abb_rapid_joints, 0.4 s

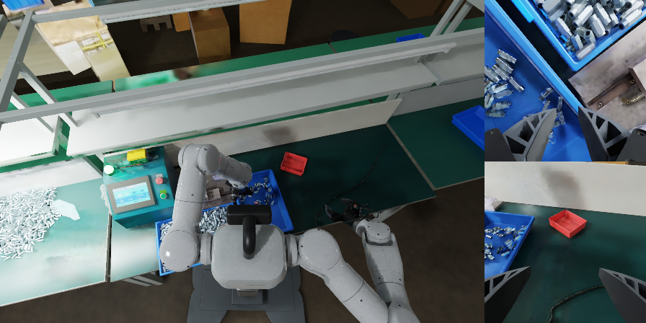R joints 5 50 -30 -121 51 8 34, 262 -407 221, 76 33 -56, 39 -92 -1, 80. L joints 156 97 -115 -96 8 -18 -23, 376 51 84, 8 7 -99, 38 92 9, 35. Camera -166 8 1314, 52 2 -85, 1 -100 -1
T_ROB_R: MoveAbsJ [4.8,50.0,-30.2,-121.1,51.0,7.6,34.3], vmax, fine, tool0;
T_ROB_R: g_MoveTo 80.0;
T_ROB_L: MoveAbsJ [156.5,96.8,-115.3,-95.5,7.6,-18.4,-23.4], vmax, fine, tool0;
T_ROB_L: g_MoveTo 34.7;

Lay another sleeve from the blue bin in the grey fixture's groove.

T_ROB_L: MoveAbsJ [151.7,92.1,-110.2,-112.3,31.0,-13.2,-15.3], vmax, fine, tool0;
T_ROB_L: g_MoveTo 35.1;
